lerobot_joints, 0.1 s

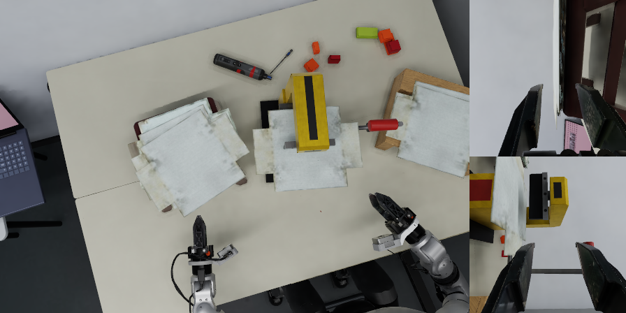R joints -14 -29 6 -45 -54 6 39, 313 -75 231, 87 50 1, 0 -1 100, 41. L joints -22 61 0 43 39 -42 14, 372 344 155, 98 -19 1, 0 0 -100, 34. Camera 350 260 1261, 14 -4 -99, -26 -97 0
{"right_j1.pos": -14.0, "right_j2.pos": -29.0, "right_j3.pos": 5.6, "right_j4.pos": -44.6, "right_j5.pos": -53.8, "right_j6.pos": 6.2, "right_j7.pos": 38.6, "right_grip.pos": 50, "left_j1.pos": -22.4, "left_j2.pos": 61.0, "left_j3.pos": 0.3, "left_j4.pos": 43.2, "left_j5.pos": 38.9, "left_j6.pos": -42.5, "left_j7.pos": 14.5, "left_grip.pos": 41}

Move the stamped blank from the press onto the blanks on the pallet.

{"right_j1.pos": -9.2, "right_j2.pos": -25.6, "right_j3.pos": 12.5, "right_j4.pos": -38.6, "right_j5.pos": -60.4, "right_j6.pos": 2.2, "right_j7.pos": 28.4, "right_grip.pos": 46, "left_j1.pos": -22.4, "left_j2.pos": 61.0, "left_j3.pos": 0.3, "left_j4.pos": 43.2, "left_j5.pos": 38.9, "left_j6.pos": -42.5, "left_j7.pos": 14.5, "left_grip.pos": 42}
